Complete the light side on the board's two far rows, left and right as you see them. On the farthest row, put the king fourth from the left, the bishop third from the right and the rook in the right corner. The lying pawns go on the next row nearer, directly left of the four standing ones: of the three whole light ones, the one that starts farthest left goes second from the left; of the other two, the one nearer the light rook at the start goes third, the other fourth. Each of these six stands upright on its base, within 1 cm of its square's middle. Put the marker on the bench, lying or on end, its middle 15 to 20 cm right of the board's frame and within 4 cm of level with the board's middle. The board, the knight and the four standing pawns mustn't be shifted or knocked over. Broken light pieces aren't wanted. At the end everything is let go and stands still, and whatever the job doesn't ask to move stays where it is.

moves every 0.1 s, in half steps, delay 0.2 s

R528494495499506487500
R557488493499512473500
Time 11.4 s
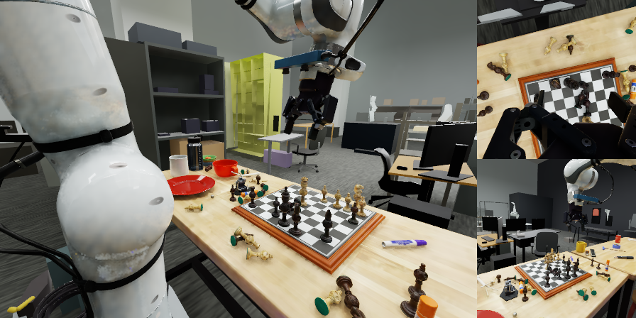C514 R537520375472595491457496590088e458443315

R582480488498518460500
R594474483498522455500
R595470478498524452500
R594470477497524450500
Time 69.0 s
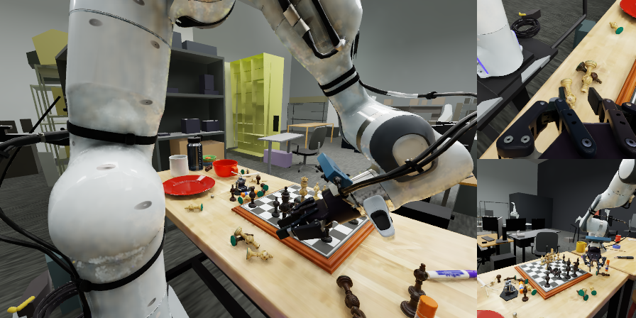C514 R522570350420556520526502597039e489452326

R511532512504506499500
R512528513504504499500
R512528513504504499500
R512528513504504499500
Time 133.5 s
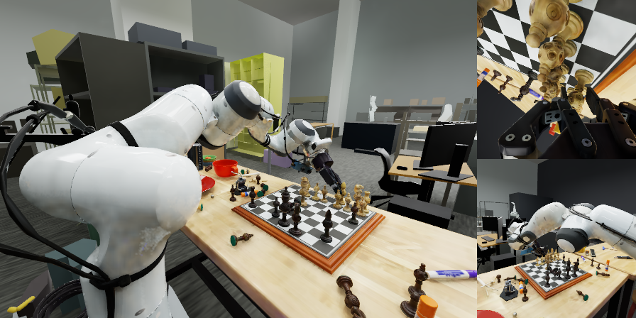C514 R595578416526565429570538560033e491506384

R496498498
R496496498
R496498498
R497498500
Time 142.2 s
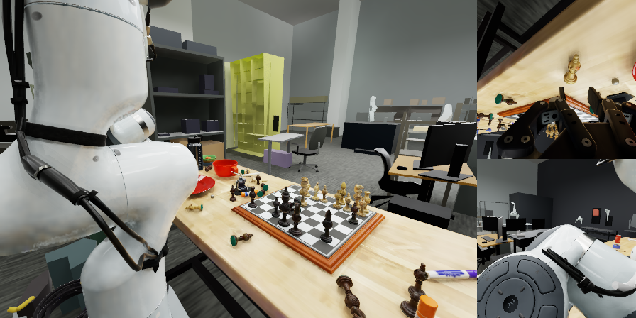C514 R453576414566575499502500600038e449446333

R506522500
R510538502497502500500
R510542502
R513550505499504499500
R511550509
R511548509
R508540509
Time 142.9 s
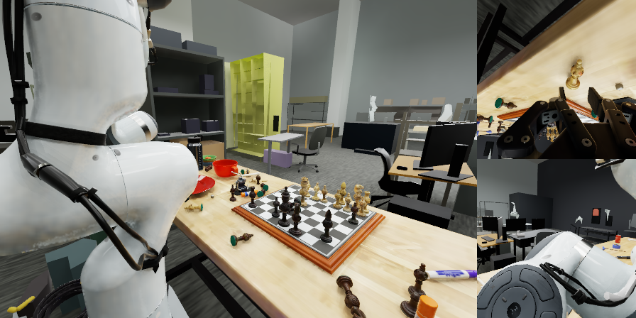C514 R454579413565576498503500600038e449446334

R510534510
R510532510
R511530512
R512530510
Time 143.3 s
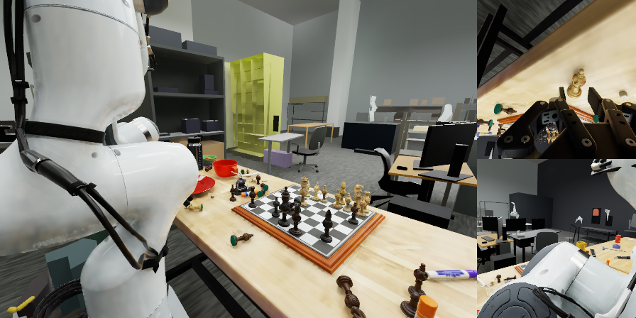C514 R455584413565576497503501600038e446448337

R512530510
R512530510
R512526510
R511520509
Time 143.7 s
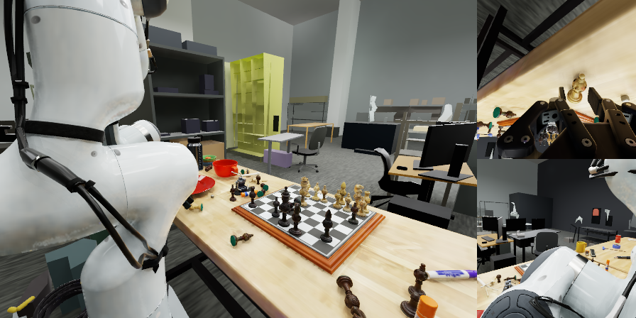C514 R455586413565576497504501600038e444448339

R510516510
R510514510
R508514512
R508514512
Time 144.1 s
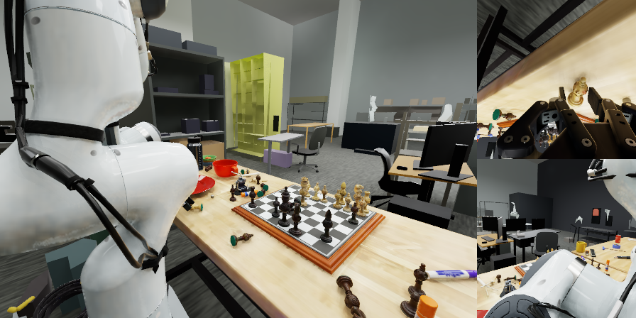C514 R456587413565576496504501600038e443449340

R508512509
R505508509
R501502510
R498498510
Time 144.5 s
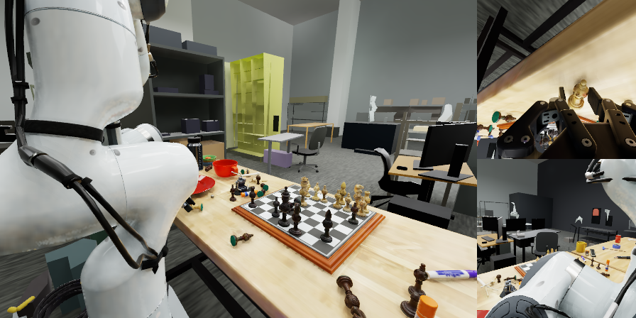C514 R457589413565576496505501600038e443449341

R497496508
R498496504
R501496501
R501496499
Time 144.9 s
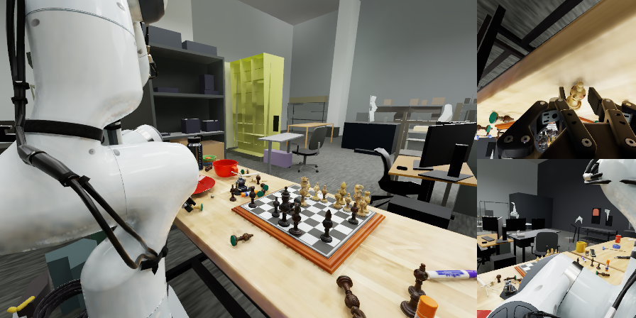C514 R457590414566575497504500600038e442450342

R503498497
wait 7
R500498497500502500462
R500498497500502500462
R500498497500502500466
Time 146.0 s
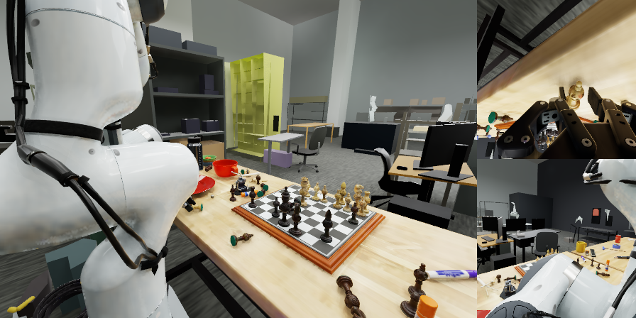C514 R457589415566575497504500600036e442450342

R500498497500502500476
R499498499500502500479
R499498499500500500479
R499498499500500503479
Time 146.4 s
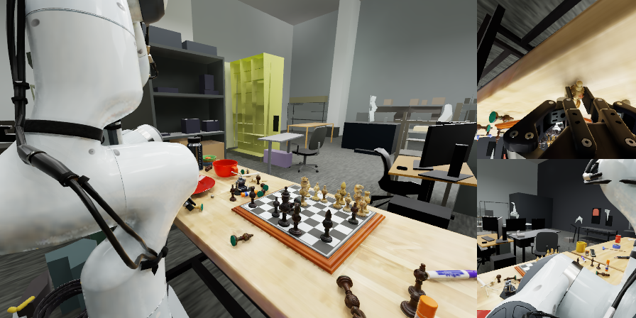C514 R457589415566575497504500600021e442450342

hold
hold
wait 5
R500502497
R500504497
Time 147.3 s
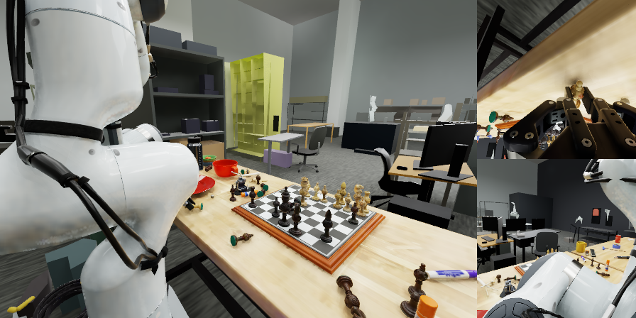C514 R457589415566575497505500600021e443450341

R500504497
hold
hold
hold
hold
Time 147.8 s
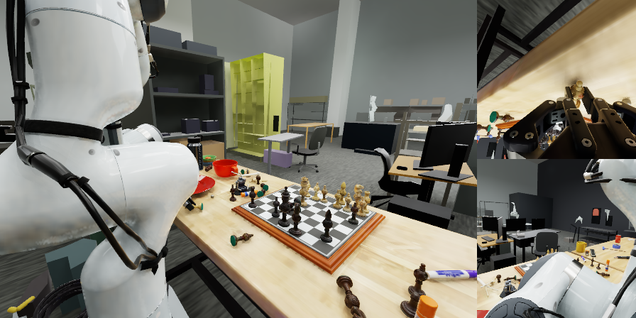C514 R457589414566575497505500600021e443449341

hold
hold
hold
hold
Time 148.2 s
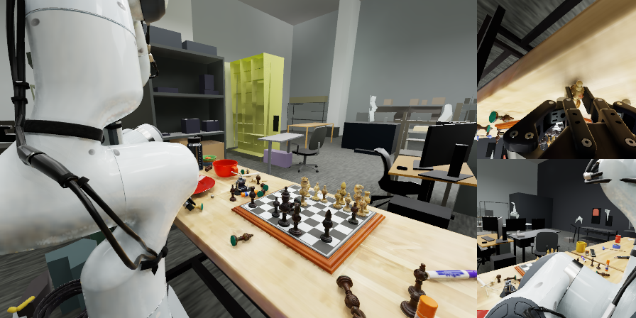C514 R457589414565576497504500600021e443449341

R499488499
R499476499
R500452500497498500490
R504432499493498498490
R523406501480490499490
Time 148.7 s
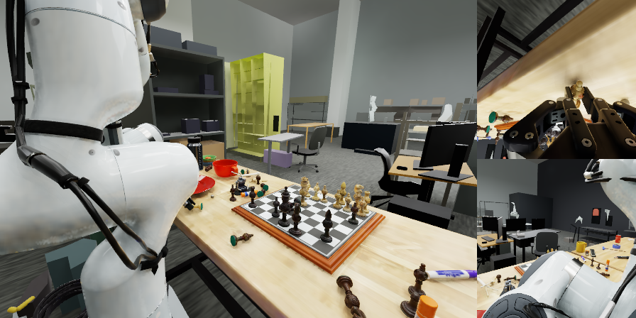C514 R457589415565576497504500600021e443449341

R538390505469482502490
R556394513460474505490
R570406516456472506490
R579430519455472507490
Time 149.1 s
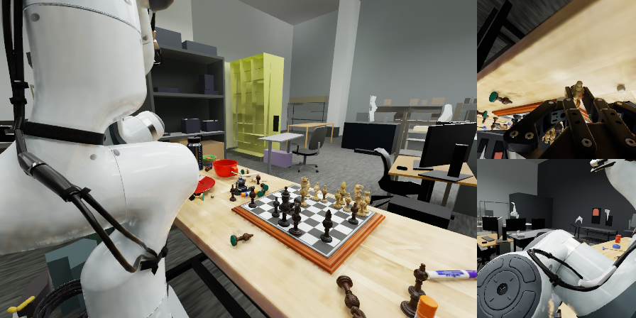C514 R459577415564577494497510599021e450447335

R582448519453470506490
R579462522453470506490
R577468523453470506490
R576472525453470506490
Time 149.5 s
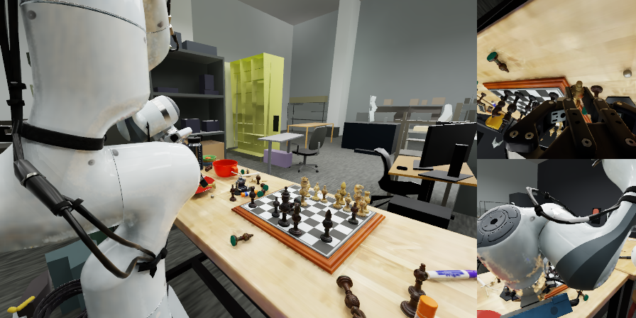C514 R471568417560579487480530593021e457445330

R574476526453470506490
R574482529453470506490
R573486530452470504490
R573488530452470504490
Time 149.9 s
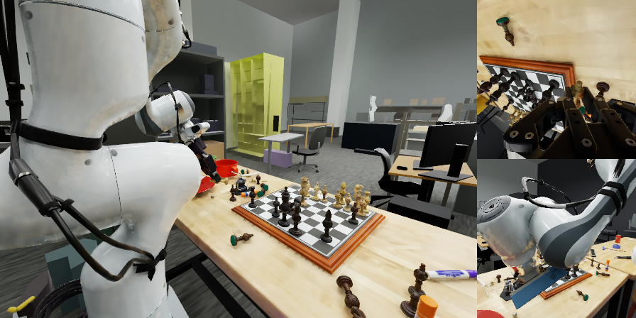C514 R482565419556580480462547580021e458445331

R571488532453470506490
R571488532453472506490
R573488533452472507490
R573488533453472509490
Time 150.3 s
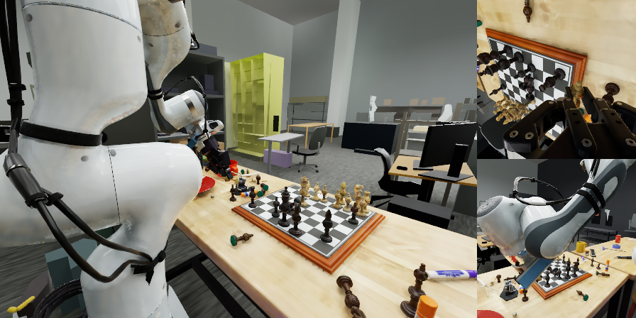C514 R492563421554580473445558561021e457447336

R571490534452470510490
R571490534453470511490
R570492533453472511490
R570492533452472513490
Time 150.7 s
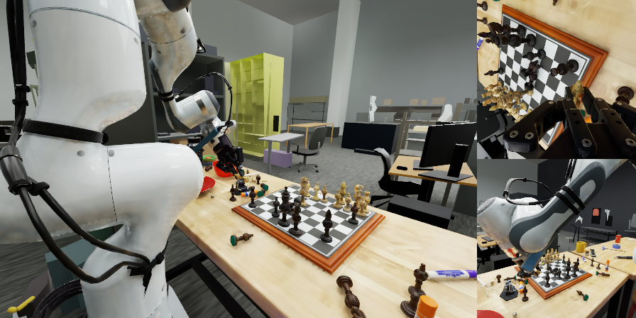C514 R501562423552579466433562541021e455449342

R568492534452472513490
R570492536453472514490e495554593
R568494537453472514490e500558593
R568496537453472517490
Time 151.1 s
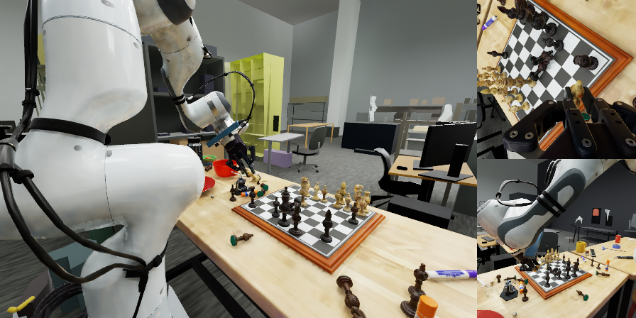C514 R512561425549577459421559516021e453452350

R568498537453474520490
R570498539454474521490
R571500540453474523490
R574502543454474524490
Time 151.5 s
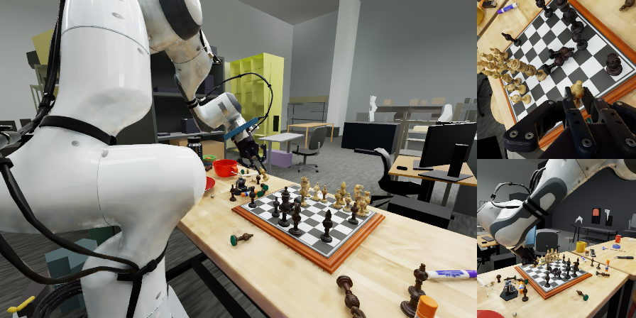C514 R524559428547573450413549489021e455458360

R575502544454474524490
R579504546455476526490
R584506548454476527490
R558510541467484518490
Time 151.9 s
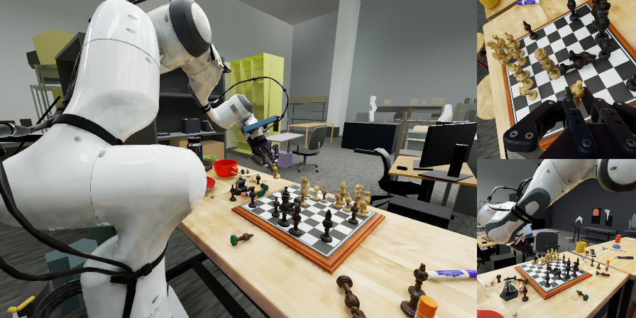C514 R535558430545570444411533470021e458465368

R557512543468486516490
R553512541470488515490
R553510541471488516490
R539514538479492509490
